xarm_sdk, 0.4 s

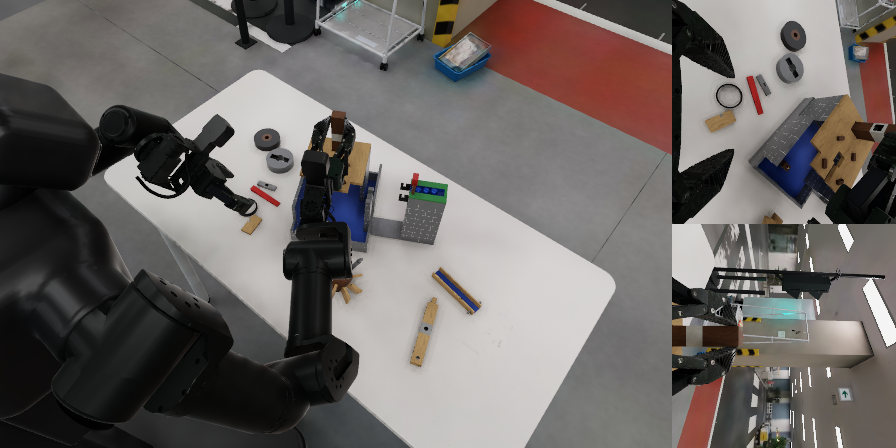R 611 21 234, 87 48 13, 48 -87 1, 30. L 396 118 104, 55 -15 -82, -25 -97 0, 95. Camera 17 -490 976, 42 37 -83, 65 -76 -1
right.set_servo_cartesian([611.4, 21.5, 233.8, 5.9, -82.6, -156.9])
right.set_gripper_position(268)
left.set_servo_cartesian([396.3, 118.1, 103.6, 179.9, -34.9, -14.6])
left.set_gripper_position(850)

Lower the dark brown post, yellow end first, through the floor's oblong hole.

right.set_servo_cartesian([611.6, 21.5, 227.6, 6.5, -82.9, -157.4])
right.set_gripper_position(0)
left.set_servo_cartesian([396.3, 118.3, 103.5, 179.8, -34.9, -14.6])
